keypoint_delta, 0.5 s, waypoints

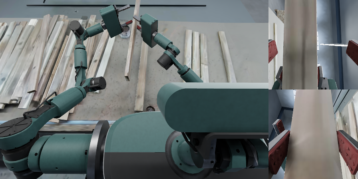R 12 446 640, -62 5 78, 15 99 6, 49. L -29 431 681, 91 -17 39, -15 -99 -7, 80. Camera 759, 0 89 45, 100 0 0

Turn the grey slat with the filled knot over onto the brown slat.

R501493501505542502492456497 L437455508500497501500506503
